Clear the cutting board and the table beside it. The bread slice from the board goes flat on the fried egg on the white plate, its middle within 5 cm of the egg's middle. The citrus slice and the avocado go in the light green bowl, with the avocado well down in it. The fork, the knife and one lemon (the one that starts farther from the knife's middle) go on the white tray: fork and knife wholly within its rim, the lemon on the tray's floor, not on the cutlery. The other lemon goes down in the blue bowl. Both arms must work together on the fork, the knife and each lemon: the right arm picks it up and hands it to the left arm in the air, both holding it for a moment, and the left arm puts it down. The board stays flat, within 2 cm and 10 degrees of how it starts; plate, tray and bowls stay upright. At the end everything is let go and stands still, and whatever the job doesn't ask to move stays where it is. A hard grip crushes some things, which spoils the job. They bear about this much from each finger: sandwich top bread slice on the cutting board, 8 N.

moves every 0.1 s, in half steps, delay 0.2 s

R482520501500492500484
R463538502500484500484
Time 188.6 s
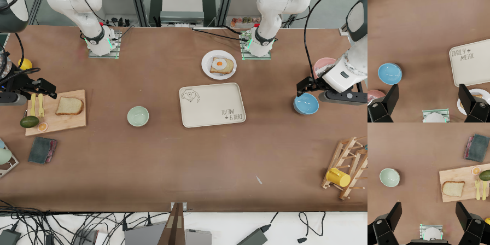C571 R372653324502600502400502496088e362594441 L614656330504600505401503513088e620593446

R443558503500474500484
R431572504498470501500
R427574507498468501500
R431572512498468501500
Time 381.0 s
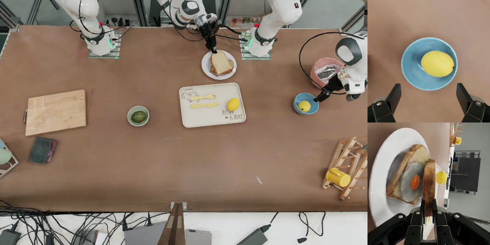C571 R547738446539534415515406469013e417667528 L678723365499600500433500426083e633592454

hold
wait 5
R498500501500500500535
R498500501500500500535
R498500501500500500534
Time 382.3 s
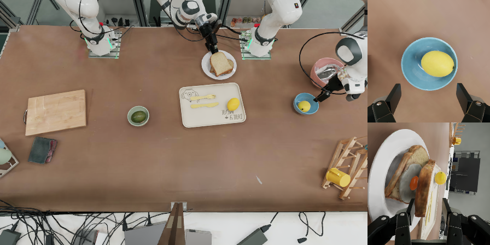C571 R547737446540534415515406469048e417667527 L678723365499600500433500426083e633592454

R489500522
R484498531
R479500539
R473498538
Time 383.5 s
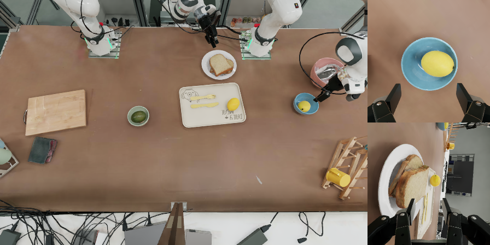C571 R547728455543531415513405472048e412663532 L678723365499600500433500426083e633592454

R463470500507504511500
R465496499505504511500
R466508497503504512500
R470510498503504510500
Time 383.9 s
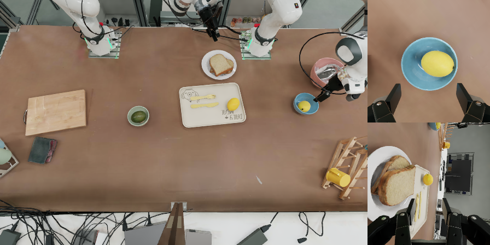C571 R547717456542532415511405470048e410656532 L678723365499600500433500426083e633592454

R473510499503504510500
R475508500503504510500
R482506503504502507500
R488502503
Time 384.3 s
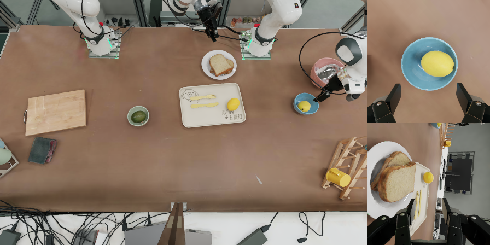C571 R544718455541532415513405471048e409655532 L678723365499600500433500426083e633592454

R496500501
hold
hold
R504502499
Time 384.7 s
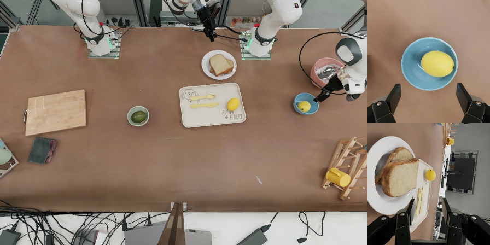C571 R542718455539535415516406469048e409652532 L678723365499600500433500426083e633592454

R504502499
R506502498
R505500497
R505500497
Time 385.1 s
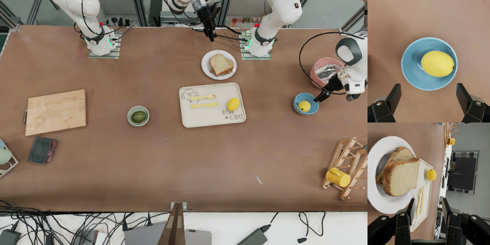C571 R542718456539535415516406468048e408652532 L678723365499600500433500426083e633592454

R505500497
R506500498
R506500498
R506500500
R506500500
R506500500
R506500500
R507498502
R507498502
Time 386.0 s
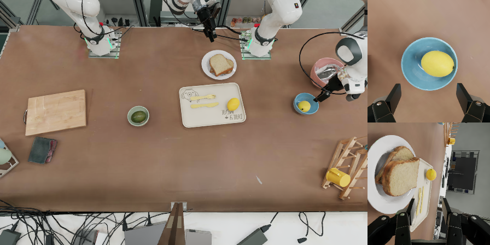C571 R542719455539535415516406469048e409652532 L678723365499600500433500426083e633592454

R504498501
R502498499
R502498499
hold
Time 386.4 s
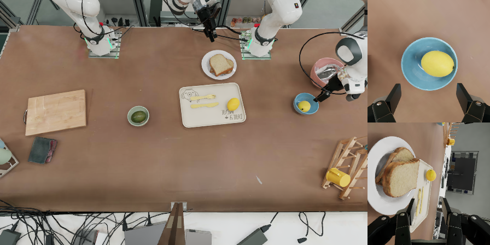C571 R543719455539535415516406469048e409652532 L678723365499600500433500426083e633592454

hold
hold
hold
hold
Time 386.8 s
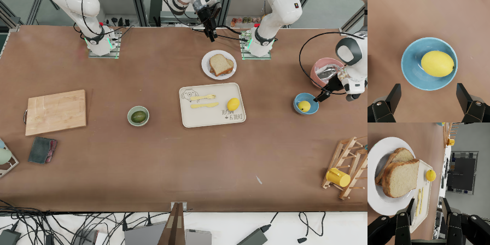C571 R543719455539535415516406469048e409653532 L678723365499600500433500426083e633592454

done
